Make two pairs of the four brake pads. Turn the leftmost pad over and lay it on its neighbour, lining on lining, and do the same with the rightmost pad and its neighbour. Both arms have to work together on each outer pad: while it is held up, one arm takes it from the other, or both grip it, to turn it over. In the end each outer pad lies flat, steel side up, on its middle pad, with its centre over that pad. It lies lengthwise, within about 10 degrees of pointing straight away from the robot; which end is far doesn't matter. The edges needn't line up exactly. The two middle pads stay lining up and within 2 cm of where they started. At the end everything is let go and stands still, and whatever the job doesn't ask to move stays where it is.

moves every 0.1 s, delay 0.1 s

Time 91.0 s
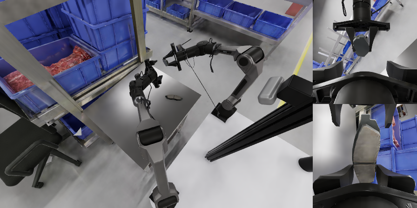C559 R513641408407537493463416540037 L503638392547524585535583457085

R498497499
R499497499
R499497500
R499498499
R499498500
R499498500
R499498500
R499498500
R499498500
R499498500
R499498500
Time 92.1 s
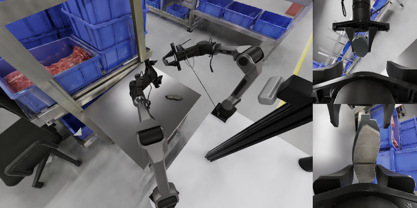C559 R512641408407536492464416540037 L503638392547524585535583457085

hold
hold
hold
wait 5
L504498505501501500485
L507496509501501500485
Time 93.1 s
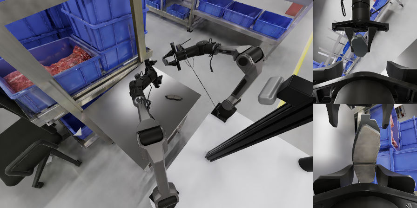C559 R512640409407536492464416540037 L503638392547524585535583457082

L512494515502502500492
L517496518502502500500
L517498518502502500500
L513500516
L508501514
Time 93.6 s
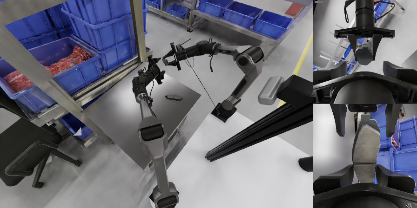C559 R512640409407536492464416540037 L508635396550521584535584458071

L505502513
L504502512
L504502511501499500500
L503501510
L503501510
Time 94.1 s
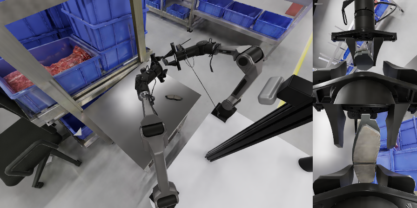C559 R512640409407536492464416540037 L512636400552521583535583457071

L503500510
L501500508501498501460
L500499506501498502460
L498499505501498502460
L499499504501498502462
